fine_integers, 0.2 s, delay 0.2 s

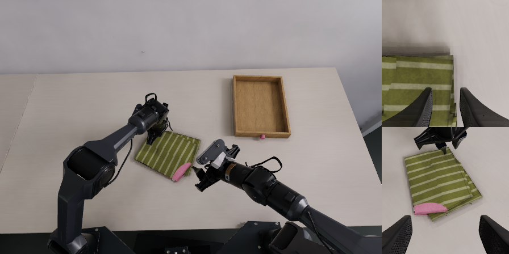R 226 -82 195, 50 50 -71, 71 -71 -1, 71. L 412 86 55, 22 10 -97, 92 -36 17, 29. Camera -13 -45 887, 46 0 -89, -2 -100 -1
22590,-8194,19548,-24538,-10144,-10126,7117,41243,8589,5505,25253,17495,3724,2868

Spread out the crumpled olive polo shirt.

22603,-8184,19562,-24539,-10123,-10146,7044,41604,8587,3669,25616,16816,3706,2772
